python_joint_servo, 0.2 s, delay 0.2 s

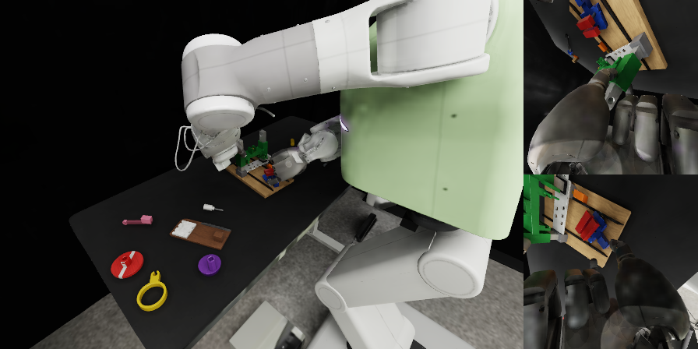R joints 39 -19 11 97 148 41 12, 339 40 65, 61 -36 -71, -50 -87 1, 44, tips -50 -70 199, -48 -125 200, -24 -79 96, -4 -83 91, 16 -88 80. L joints 88 -33 -31 70 -64 -15 9, 502 67 109, -8 -54 -84, 99 -12 -2, 30, tips -44 75 197, -44 115 197, -25 76 99, -5 79 94, 14 82 85. Camera -67 610 564, 53 -62 -57, -76 -65 0
right.servo_j([0.678, -0.336, 0.185, 1.699, 2.585, 0.717, 0.201])
right.gripper.move(0.044)
right.move_thumb(-0.050, -0.070, 0.199)
right.move_index(-0.048, -0.125, 0.200)
right.move_middle(-0.024, -0.079, 0.096)
right.move_ring(-0.004, -0.083, 0.091)
right.move_little(0.016, -0.088, 0.080)
left.servo_j([1.538, -0.582, -0.540, 1.221, -1.120, -0.261, 0.154])
left.gripper.move(0.030)
left.move_thumb(-0.044, 0.075, 0.197)
left.move_index(-0.044, 0.115, 0.197)
left.move_middle(-0.025, 0.076, 0.099)
left.move_ring(-0.005, 0.079, 0.094)
left.move_little(0.014, 0.082, 0.085)

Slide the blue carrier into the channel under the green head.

right.servo_j([0.590, -0.309, 0.282, 1.658, 2.476, 0.652, 0.252])
right.gripper.move(0.034)
right.move_thumb(-0.047, -0.075, 0.198)
right.move_index(-0.046, -0.119, 0.199)
left.gripper.move(0.000)
left.move_thumb(-0.045, 0.075, 0.197)
